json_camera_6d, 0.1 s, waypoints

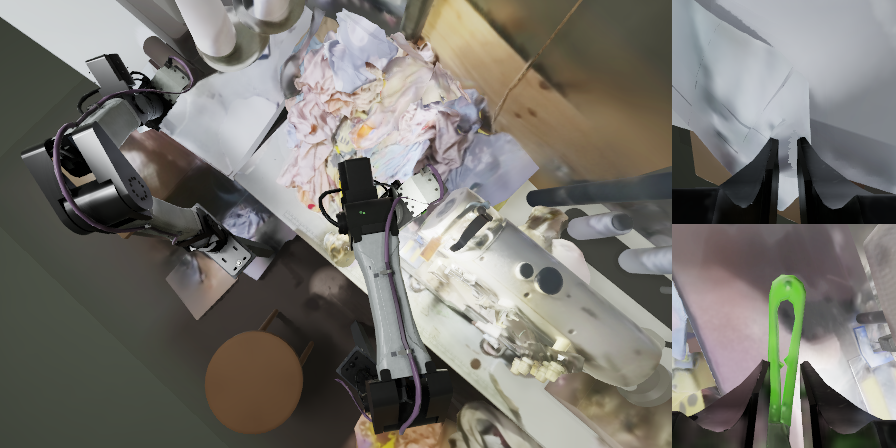R 150 -19 679, 72 -15 67, 45 84 -29, 16. L -466 -289 809, -13 -44 89, 72 58 39, 10. Camera 806, 1 -13 -99
{"right": {"position": [0.150, -0.019, 0.679], "rotation": [0.524, -0.513, -0.680, 0.451, 0.844, -0.290], "gripper": 0.016}, "left": {"position": [-0.466, -0.289, 0.809], "rotation": [0.684, -0.689, -0.240, 0.718, 0.578, 0.388], "gripper": 0.010}}

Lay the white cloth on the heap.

{"right": {"position": [0.150, -0.019, 0.679], "rotation": [0.520, -0.515, -0.681, 0.448, 0.844, -0.296], "gripper": 0.000}, "left": {"position": [-0.461, -0.284, 0.795], "rotation": [0.677, -0.697, -0.237, 0.728, 0.587, 0.354], "gripper": 0.000}}
